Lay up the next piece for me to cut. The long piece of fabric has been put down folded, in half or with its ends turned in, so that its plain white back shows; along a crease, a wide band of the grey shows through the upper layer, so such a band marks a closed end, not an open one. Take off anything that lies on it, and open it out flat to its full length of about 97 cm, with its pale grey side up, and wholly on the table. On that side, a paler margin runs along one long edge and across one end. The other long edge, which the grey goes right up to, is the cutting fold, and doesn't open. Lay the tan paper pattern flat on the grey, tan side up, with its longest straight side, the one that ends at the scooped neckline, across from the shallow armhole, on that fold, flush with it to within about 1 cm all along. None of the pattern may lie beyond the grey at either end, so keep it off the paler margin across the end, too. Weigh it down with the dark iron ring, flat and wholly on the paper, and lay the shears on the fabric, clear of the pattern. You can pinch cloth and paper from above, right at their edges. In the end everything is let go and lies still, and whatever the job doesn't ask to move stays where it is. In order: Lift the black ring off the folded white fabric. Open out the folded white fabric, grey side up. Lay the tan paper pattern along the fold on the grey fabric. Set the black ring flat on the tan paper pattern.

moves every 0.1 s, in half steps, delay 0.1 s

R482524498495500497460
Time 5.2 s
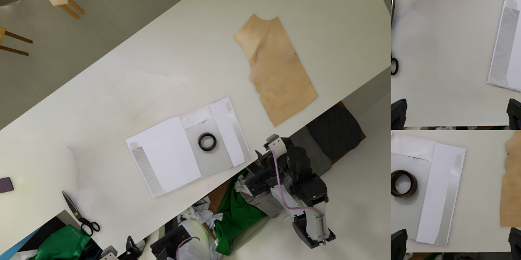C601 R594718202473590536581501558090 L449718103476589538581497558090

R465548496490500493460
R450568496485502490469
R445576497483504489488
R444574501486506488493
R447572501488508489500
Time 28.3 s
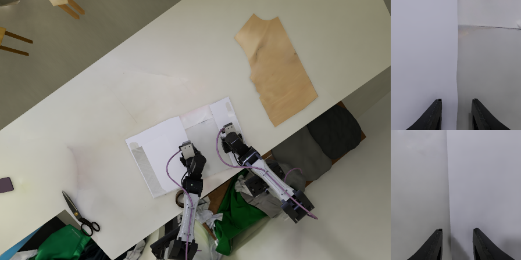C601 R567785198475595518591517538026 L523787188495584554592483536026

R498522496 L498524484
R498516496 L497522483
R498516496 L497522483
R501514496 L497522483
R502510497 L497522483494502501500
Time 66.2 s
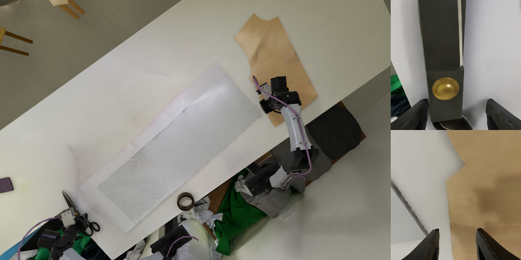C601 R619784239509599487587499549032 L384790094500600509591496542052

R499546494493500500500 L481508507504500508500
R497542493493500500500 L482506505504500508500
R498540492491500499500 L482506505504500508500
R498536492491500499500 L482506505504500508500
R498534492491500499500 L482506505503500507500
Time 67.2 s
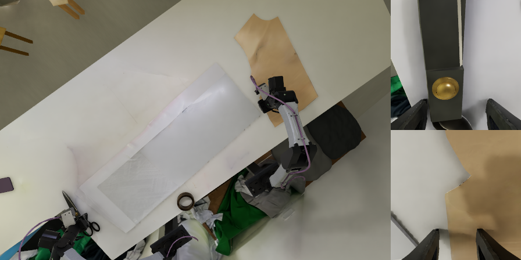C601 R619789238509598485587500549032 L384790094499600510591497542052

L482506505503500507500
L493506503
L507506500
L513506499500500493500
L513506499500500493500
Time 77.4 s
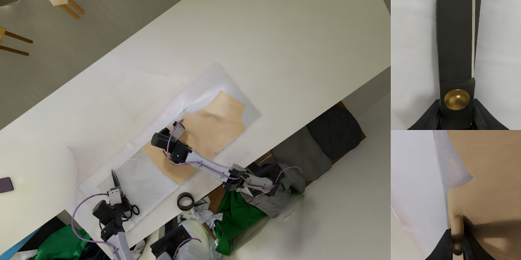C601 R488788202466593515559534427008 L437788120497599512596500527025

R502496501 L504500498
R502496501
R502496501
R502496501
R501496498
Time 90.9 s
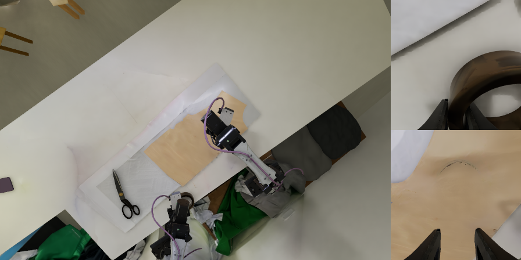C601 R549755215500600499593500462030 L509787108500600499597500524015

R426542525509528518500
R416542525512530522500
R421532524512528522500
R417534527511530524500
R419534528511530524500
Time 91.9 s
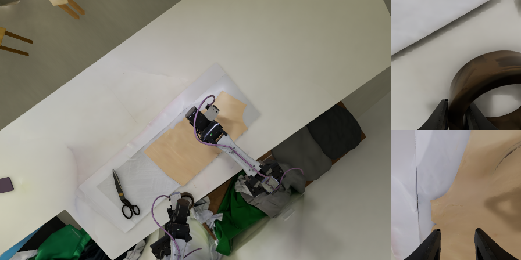C601 R530771221486599506576514437030 L509787108500600499597500524015

R451506516507512514500
R454502515507510514500
R457494514507508514500
R458492516509508516500
R458490516509508516500
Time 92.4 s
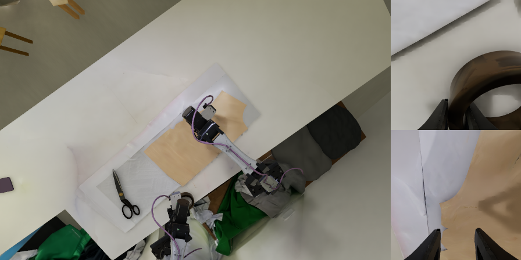C601 R526775222483598507571517431030 L509787108500600499597500523015

R458492516507508514500
R464494510507504512500
R470492509506502509500
R473486508506502509500
R474484509506500509500
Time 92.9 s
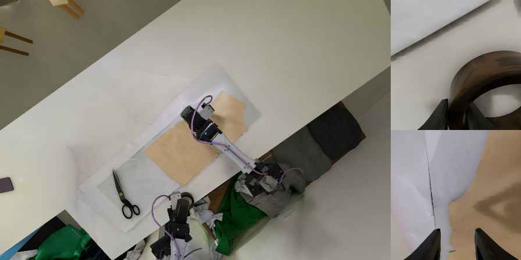C601 R523776223481598509568519429030 L509787109500600499597500523015

R474484509506500509500
R476486508507500507500
R479486506507500507500
R485490504504500505500
R494494506
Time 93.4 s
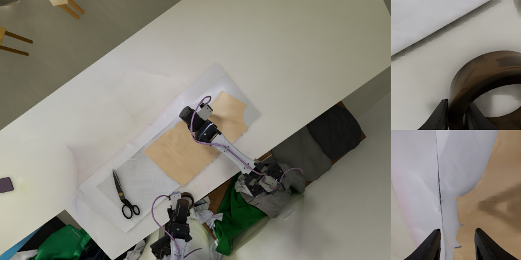C601 R521775223478597510567523429030 L509787109500600499597500523015

R499494504
hold
R503502502
R503502502
R503500502
R503502502
R503502502
hold
R501524503
R498544503
R498556503
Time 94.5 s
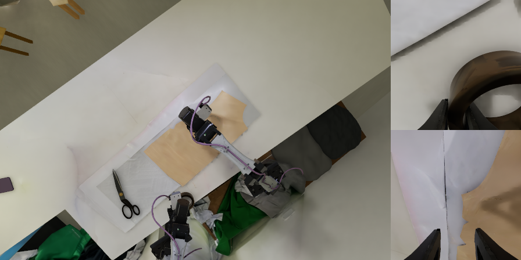C601 R519774224476596512567525430030 L509787109500600499597500523015

R500562500
R500554500
R500542500
R499528502
R500526500
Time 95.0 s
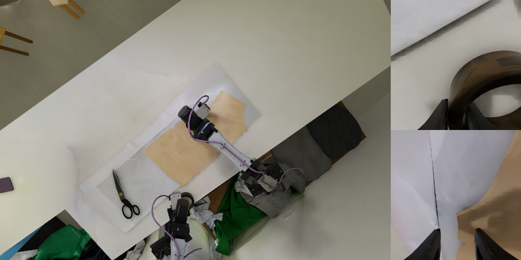C601 R519783224477597511567524430030 L509787109500600499597500523015

R503528499
R504532498
R505532496
R504532498
R505528496
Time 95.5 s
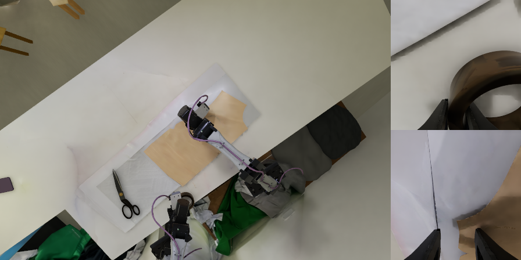C601 R519786224476596512567525430030 L509787109500600499597500523015

R505522496
R506518494
R508514496
R508514496
R506512494
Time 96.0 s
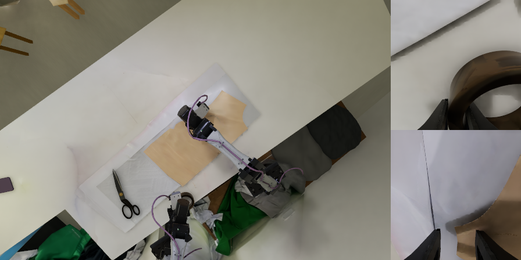C601 R519787225476596512567525430030 L509787109500600499597500523015

R506512494
R506510494
R508510496
R506510494
R506510494
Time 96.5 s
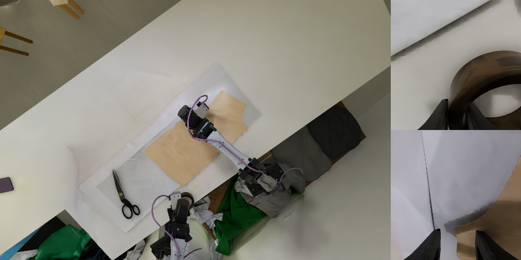C601 R519787225476596512567526430030 L509787109500600499597500523015

R506510494
R506510494
R506510494
R506510494
R508510496
R506510494499500497470
R506510494499500497470
R504506498499500497489
R507504497498500496490
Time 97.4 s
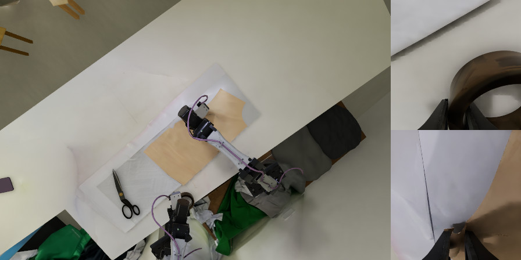C601 R519788224476596512566526430012 L509787109500600499597500523015

R507504497498500496490
R507504497
R504504498
R504504498
R504504498
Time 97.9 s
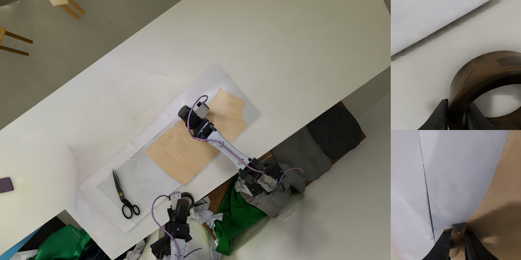C601 R519788224476596512566526430011 L509787109500600499597500523015

R503504499
R503504499
R504504498
R504504498
R503504499
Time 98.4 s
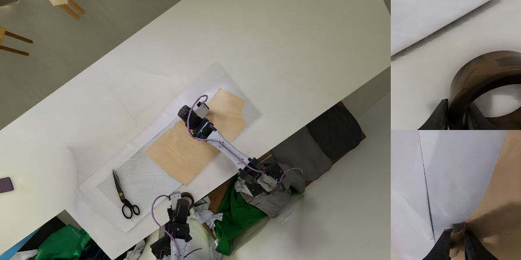C601 R519788224476596512566525430011 L509787109500600499597500523015

R504504498
R503504499
R503504499
R504504498
hold
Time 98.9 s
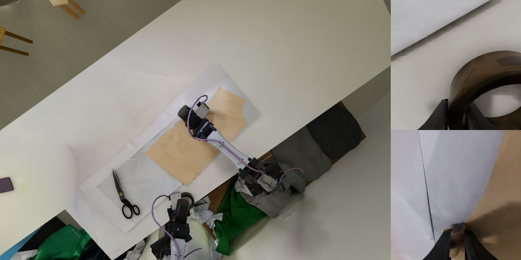C601 R519788224476596512566525430011 L509787109500600499597500523015

R503502499
R503502499
hold
hold
R503502499
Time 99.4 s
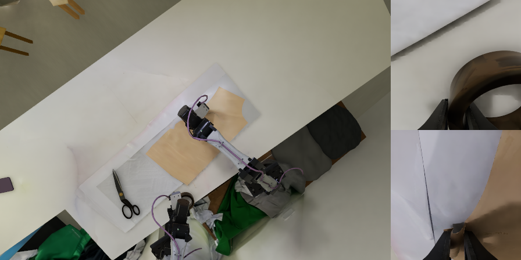C601 R519788224476596512566525430011 L509787109500600499597500523015

hold
hold
hold
hold
hold
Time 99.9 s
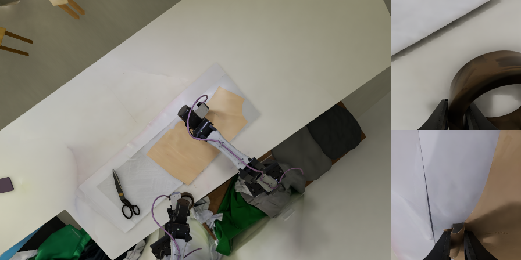C601 R519788224476596512566525430010 L509787109500600499597500523015

R496492499500510500491
R489484502500520500491
R491484503500520500491
R491484506502516501491
R489486505503510502491
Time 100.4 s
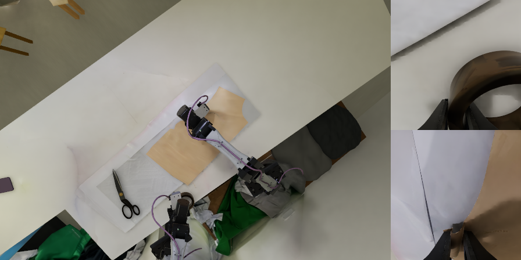C601 R519788225479597512564523426010 L509787109500600499597500523015

R489484505504508505491
R488484507504506505491
R488486507504506505491
R488486507504504505491
R488486504504502505491
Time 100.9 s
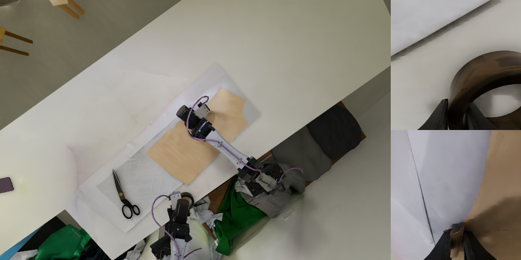C601 R519788225480597512561522424010 L509787109500600499597500523015

R487486506504502505491
R489486505503500507492
R489486505503500507492
R489488505503498507492
R491488503503498507492
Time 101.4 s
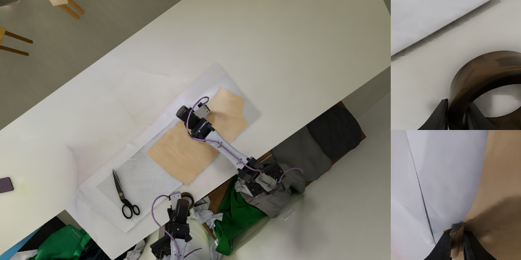C601 R519788225481597513560522423009 L509787109500600499597500523015

R491488503503498507492
R491490503
R494490501
R496490499
R497490498
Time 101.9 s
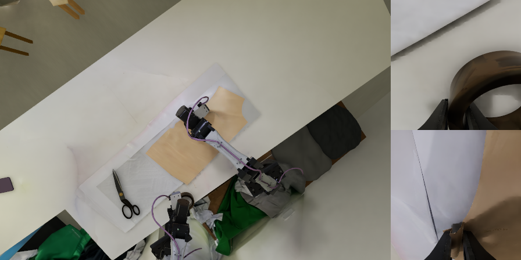C601 R518788225480597514560524424009 L509787109500600499597500523015

R498490499
R498490499
R500490500
R500490500
R500492500
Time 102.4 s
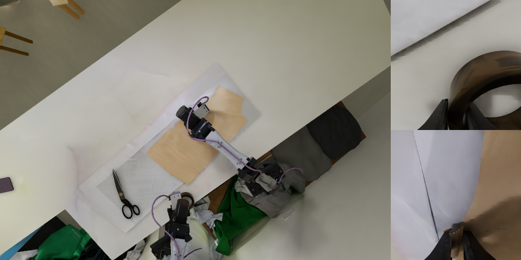C601 R518788225479597514560524424009 L509787109500600499597500523015

R500492500
R502494501
R502496501
hold
hold
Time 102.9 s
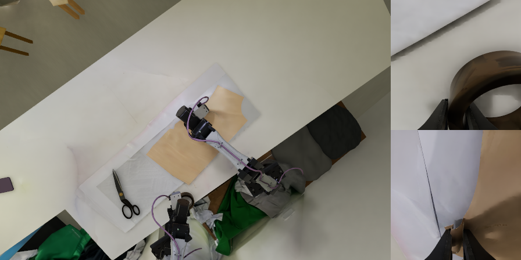C601 R518787225478597514560525424009 L509787109500600499597500523015

hold
hold
hold
hold
hold
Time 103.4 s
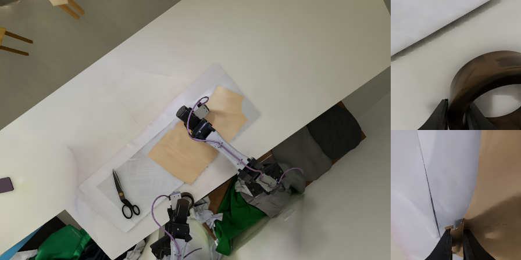C601 R518787225478597514560524424009 L509787109500600499597500523015

hold
hold
hold
hold
hold
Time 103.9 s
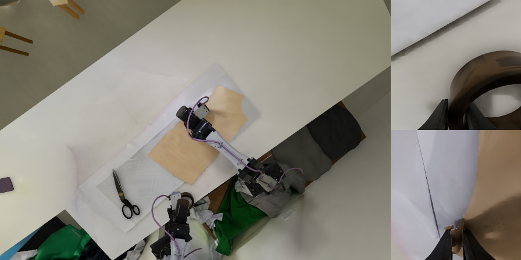C601 R518787225478597514560524424008 L509787109500600499597500523015

hold
hold
hold
R499500502501518498493
R496500502501534498493
